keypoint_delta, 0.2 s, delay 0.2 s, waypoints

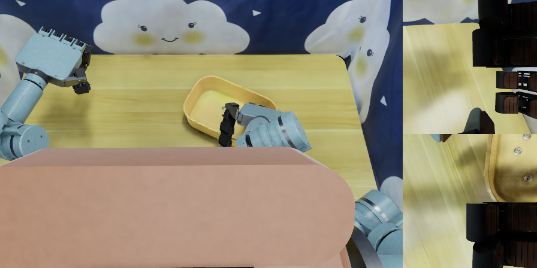R 115 788 367, -29 80 -53, -65 -57 -50, 143, tips -77 -43 123, -126 -204 91, -100 -216 88, -14 -81 61, 5 -92 53. L -290 679 497, -16 99 2, -10 -4 99, 18, tips -72 83 100, -69 107 104, -47 120 105, -12 82 60, 8 91 52. Camera 846, 1 90 44, 100 -1 0

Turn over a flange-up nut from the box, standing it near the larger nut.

R498498494502503503496498498t500500500i500501501m501502502r500500500l500500500 L500500500501499505501500496t501500500i500500500m501498499r500500501l500500501
